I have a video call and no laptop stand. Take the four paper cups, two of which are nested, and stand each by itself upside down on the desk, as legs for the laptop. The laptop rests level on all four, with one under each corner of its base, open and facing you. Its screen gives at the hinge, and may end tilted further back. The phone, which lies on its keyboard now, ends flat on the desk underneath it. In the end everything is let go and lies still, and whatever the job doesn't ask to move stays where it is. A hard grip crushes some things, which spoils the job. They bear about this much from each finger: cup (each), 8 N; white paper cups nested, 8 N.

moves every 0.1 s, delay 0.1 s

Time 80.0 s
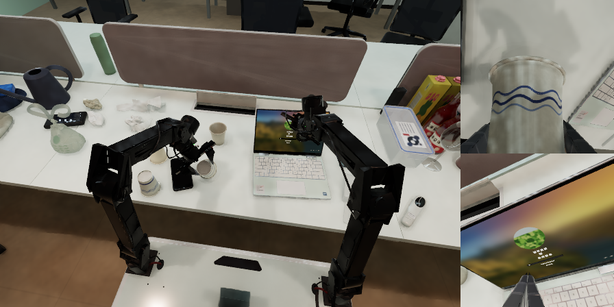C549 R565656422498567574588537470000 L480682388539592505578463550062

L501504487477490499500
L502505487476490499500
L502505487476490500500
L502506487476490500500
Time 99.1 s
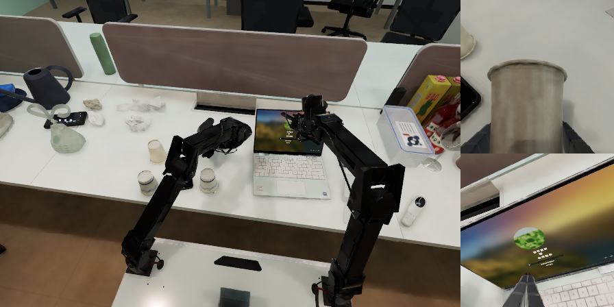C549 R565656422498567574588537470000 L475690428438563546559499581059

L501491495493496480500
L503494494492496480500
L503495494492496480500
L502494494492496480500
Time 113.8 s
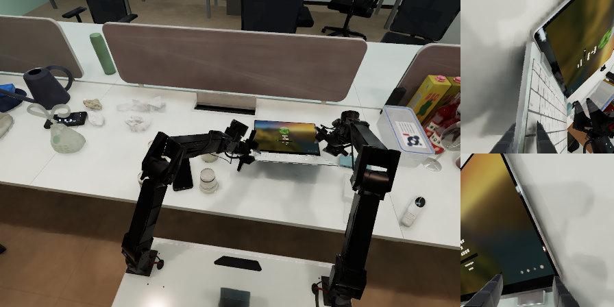C549 R600692426476584548573548451045 L533689411567569528539436566016

R509489479497499508500 L501496500
R504486473496498511500 L502496500
R505485472495499512500 L502497500
R505480472495501513500 L501497501
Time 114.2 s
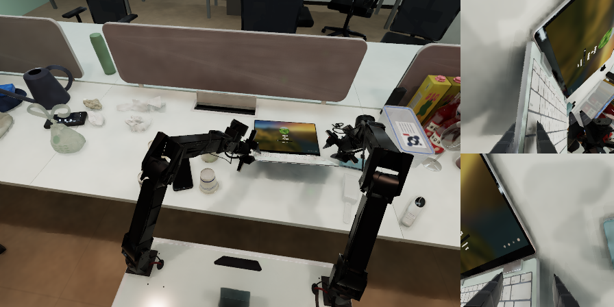C549 R605690416466585541566552446045 L533689411567569528539436566016

R497473472494501516500 L502497501
R493473481497500513500 L502498500
R494476482498500512500 L501498500
R494479483498500511500 L501498500
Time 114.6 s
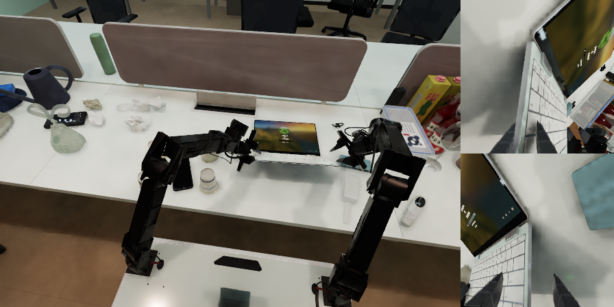C549 R606684406454582535555557439045 L533689411567569528539436566016

R495480483498500510500 L501498500
R496482487499500508500
R495485490500499506500
R496488492501499505500
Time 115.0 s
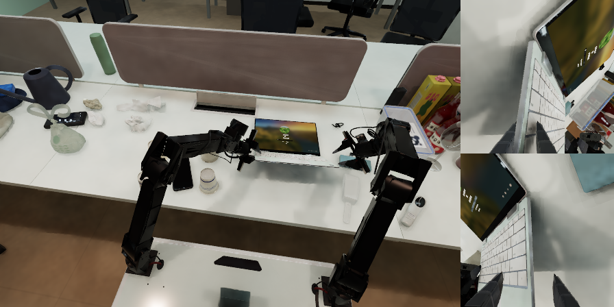C549 R605680400445578530548559435045 L533688411567568528539435566016

R496489493502499505500
R497490493501500504500
R497491494501500504500
R497491494501499504500
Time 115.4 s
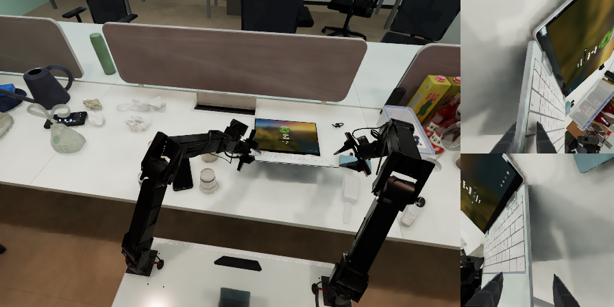C549 R604678397442576529545560434045 L533688411567568528539435566016

R497491494501499504500
R497492497502500503500
R497493500503500502500
R498493502503500501500
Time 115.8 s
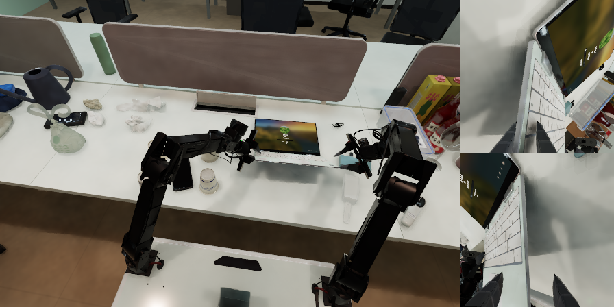C549 R604678394439575528543560433045 L533688411567568528539435566016

R499493503503500501500
R499493503503500501500
R499493503503500501500
R499494502
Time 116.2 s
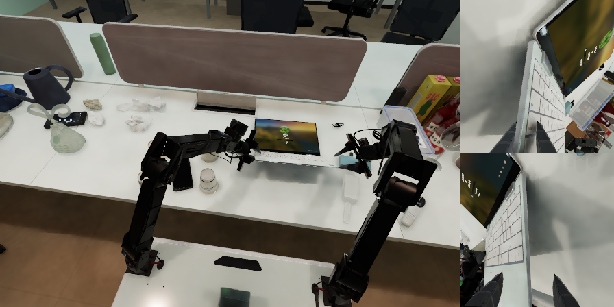C549 R603677394439574528543561433045 L533688411567568528538435566016

R500496502
R500498501
hold
hold
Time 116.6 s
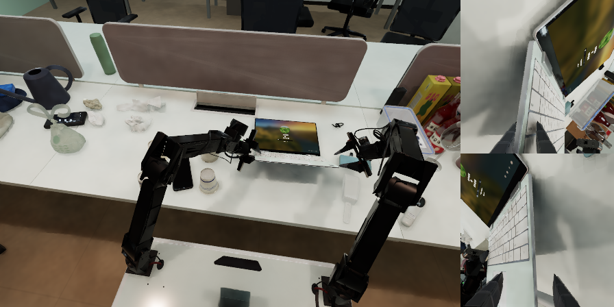C549 R603676395439573530543562434045 L533688411567568528538435565016

hold
R496507496504497496500
R491513492509494493500
R487515500508495493500
R487516509505497495500
R486516514502499497500
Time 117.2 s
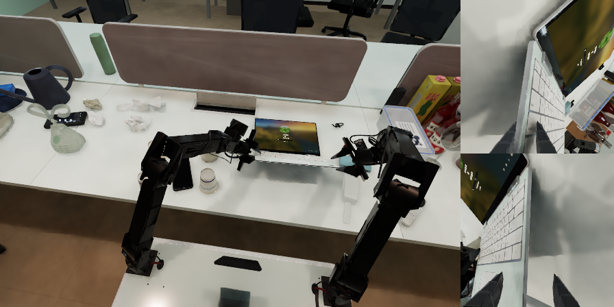C549 R599680393441574533549565442045 L533688411568568528538435565016

R488515515
R494512510
R497513509
R498513509
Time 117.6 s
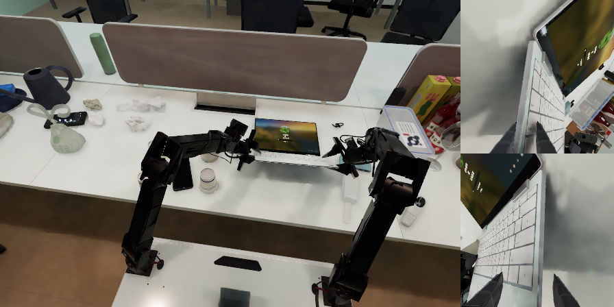C549 R595683398441574534550566444045 L533688411568568528538435565016

R497514510
R498510506
R499508506
R500508506
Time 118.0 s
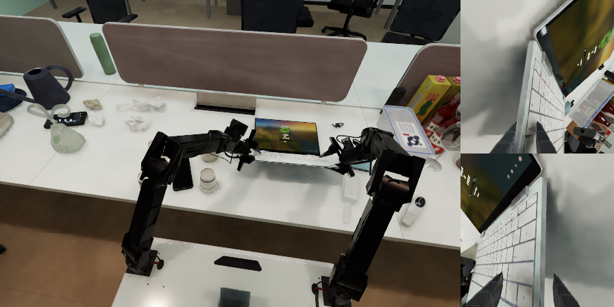C549 R593686401441574534550566444045 L533688411568568528538435565015

R499510506
R499510506
R499509506
R499508505
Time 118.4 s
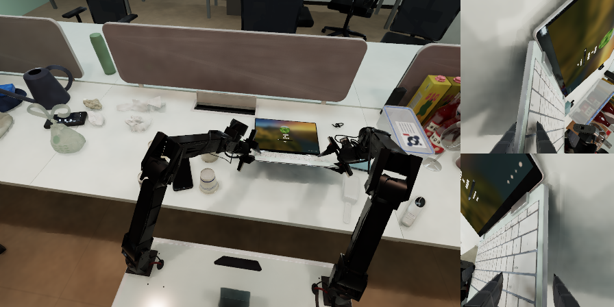C549 R593688403442574534550565444045 L533688411568568528538435565015

R500507503
R501506502
R501505501
R501505501
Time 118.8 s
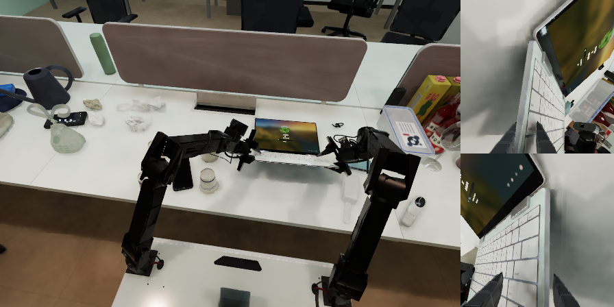C549 R592689404442574534550565444045 L533688411568568528538435565015

R501505500
R501505500498500499460
R501504500499500499460
R500502499499500500471
R501502499499499498476
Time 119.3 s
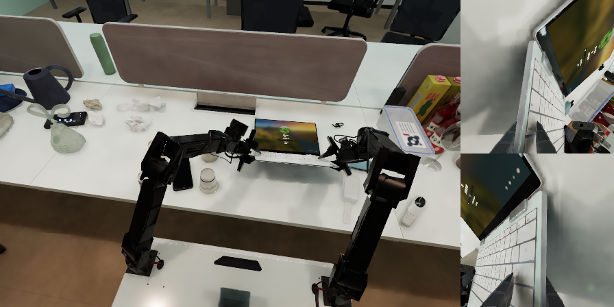C549 R593689404442574534549565442026 L533688411568568528538435566015

R501502499499499498476
R501502499500499498476
R501502499
R501502499
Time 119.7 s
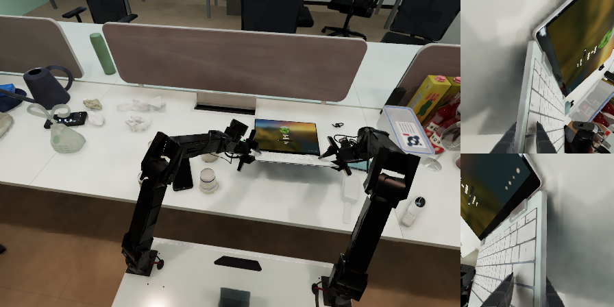C549 R593689404441574533549565442025 L533688411568568528538435566015

R501502499
R501502499
R501502499
R501502499
R501502499
R501502499
R501502499
R501502499
R501502499
R501502499
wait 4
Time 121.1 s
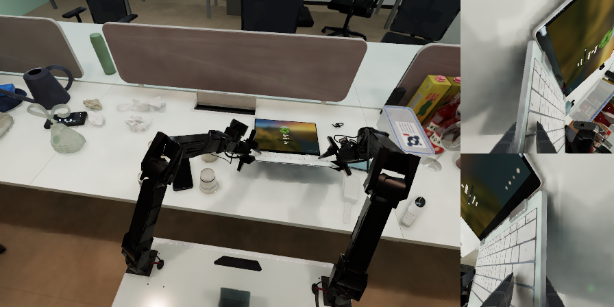C549 R593689404442574534549565443026 L533688411567568528539435566016

hold
R501494500501500499490 L500493501502500499490
R501486500502500499490 L500486501503500499490
R499475500506502502490 L498476500508499499490
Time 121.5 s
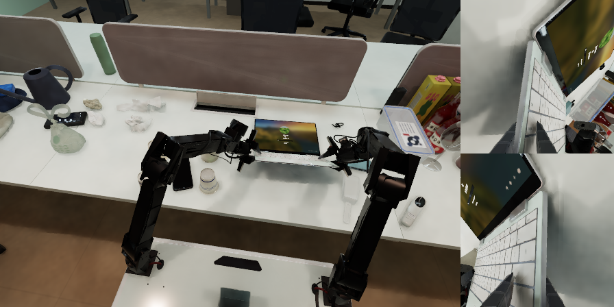C549 R593689404442575533551565443026 L533688410567569528539435566016

R498464503511503505490 L497466502513498498490
R496451508518504507490 L495456506518497496490
R493441512523504510490 L494450509522496494490
R491433514526503512490 L493446510525495493490
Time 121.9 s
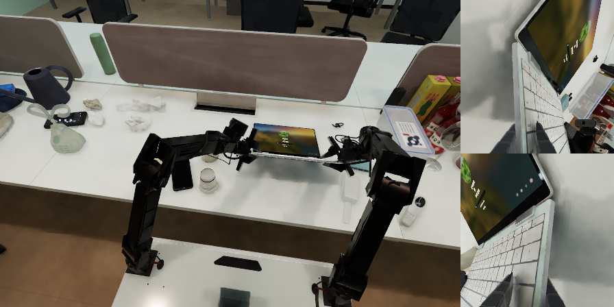C549 R592684401446575538553566446026 L532680407568565533540429558015

R489428516528502514490 L491445512526495494490
R484429515527502517490 L486447513525495493490
R479432513525501518490 L482451512524495493490
R471437512523500518490 L474459512521494494490
